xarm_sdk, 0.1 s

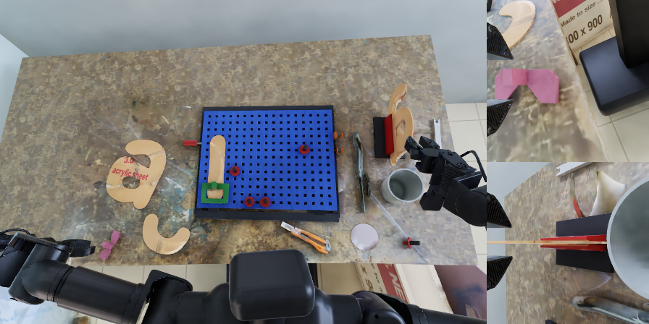R 474 -474 215, 71 -5 -70, 7 100 0, 30. L 144 648 82, 8 -60 -80, 39 76 -53, 43. Camera 145 -14 1127, 28 9 -95, 1 -100 -9
right.set_servo_cartesian([474.4, -473.6, 214.7, -179.7, 45.5, 176.3])
right.set_gripper_position(247)
left.set_servo_cartesian([143.8, 647.7, 81.9, -146.4, 16.7, 163.7])
left.set_gripper_position(353)

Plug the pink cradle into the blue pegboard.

right.set_servo_cartesian([474.4, -473.4, 214.4, -179.7, 45.5, 176.2])
right.set_gripper_position(243)
left.set_servo_cartesian([144.2, 644.9, 80.4, -146.1, 16.9, 163.9])
left.set_gripper_position(344)
